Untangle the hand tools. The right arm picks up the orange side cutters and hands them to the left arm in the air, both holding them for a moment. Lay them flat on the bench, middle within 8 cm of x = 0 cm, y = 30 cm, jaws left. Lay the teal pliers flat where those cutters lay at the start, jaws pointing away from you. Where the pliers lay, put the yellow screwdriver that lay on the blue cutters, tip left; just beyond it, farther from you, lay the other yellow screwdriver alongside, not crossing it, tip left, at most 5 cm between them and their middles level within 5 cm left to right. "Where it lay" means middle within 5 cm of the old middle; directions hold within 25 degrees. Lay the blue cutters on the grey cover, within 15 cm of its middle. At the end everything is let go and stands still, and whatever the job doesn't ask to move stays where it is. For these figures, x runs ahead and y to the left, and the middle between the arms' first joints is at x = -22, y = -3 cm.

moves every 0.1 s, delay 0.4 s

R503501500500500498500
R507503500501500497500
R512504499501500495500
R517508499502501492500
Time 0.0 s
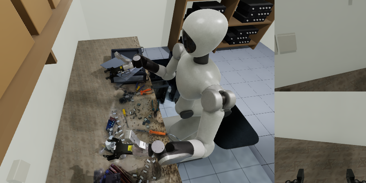C548 R437680457407525472471498596070e561708496 L459679321404525512512500599070e589700331

R523509498503501489500
R528511497503500487500
R531510497503500486500e488478553
R535515501507500484500e484471560
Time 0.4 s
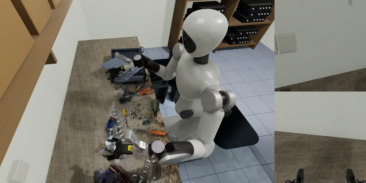C548 R441682457409532473471498596070e561707497 L459679321404525512512500599070e589700331

R531515501507500486500e486472550
R537518501508500483500e484473540
R540519502508501481500e483474533
R532513501506500485500e482467537
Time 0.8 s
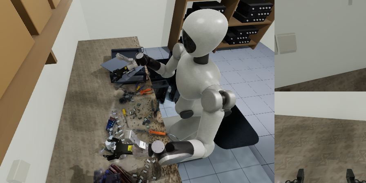C548 R450686455415546474472502596070e559705503 L459679321404525512512500599070e589700331

R532514502506500485500e476432562
R530514506508501487500
R519509511508501492500
R517510509506500492490
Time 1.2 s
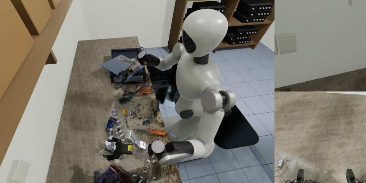C548 R462692454426563477472502596070e554695517 L459679321404525512512500599070e589700331

R524518505504501488490e491459515
R519515506504501491494
R517515507504500492493
R522523507503500489494
